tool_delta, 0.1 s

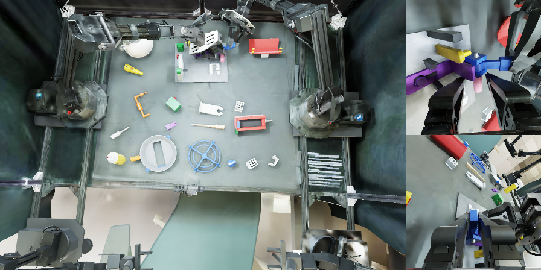R 122 940 544, -36 34 -87, -71 -70 2, 11. L 79 976 520, 71 71 1, 71 -71 -1, 28. Camera 1016, 0 98 18, 100 0 0

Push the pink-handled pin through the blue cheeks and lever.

R500500500500500500489 L497500500500499500499
